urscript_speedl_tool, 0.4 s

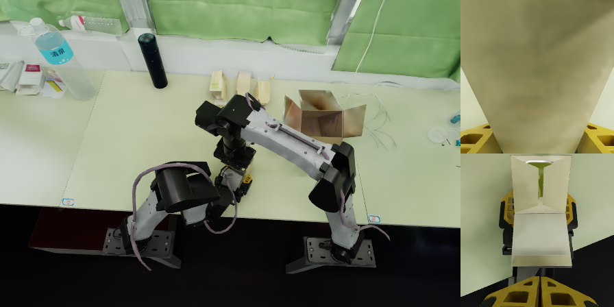R 22 713 329, 3 100 -2, 86 -4 -50, 0. L 44 856 364, 50 24 83, 86 1 -51, 51. Camera 880, 1 89 46, 100 -1 0

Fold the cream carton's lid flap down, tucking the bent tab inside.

speedl(in_tool([0.001, 0.002, 0.000, 0.00, 0.00, 0.00]), a=5) # right
rq_move(253) # right
speedl(in_tool([-0.001, -0.001, 0.000, 0.00, 0.00, 0.01]), a=5) # left
rq_move(124) # left
